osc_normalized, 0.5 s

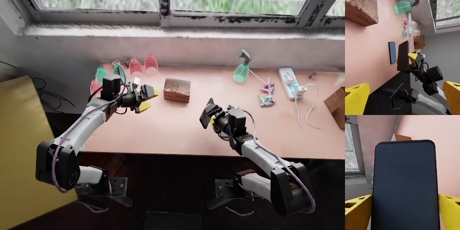R 315 -175 140, 76 48 -44, -25 -40 -88, 79. L 313 92 251, 31 -88 -36, -5 -39 92, 94. Camera -169 8 943, 51 -1 -86, 2 -100 2

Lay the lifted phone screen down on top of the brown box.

[0.040, 0.365, 0.123, 0.316, -0.075, -0.077, 0.19, 0.018, -0.184, -0.041, -0.150, 0.103, -0.142, -1.00]
